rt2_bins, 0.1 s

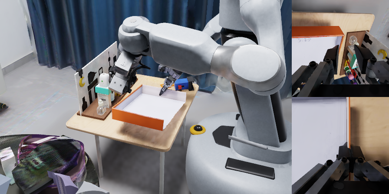R 328 -52 43, 49 12 -86, -4 -99 -16, 2. L 386 271 213, 40 -27 -87, 91 15 37, 30. Camera -54 1102 756, 32 -80 -51, -93 -36 -1

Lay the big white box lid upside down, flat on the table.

0 128 130 131 142 129 124 255 128 128 128 128 128 128 177
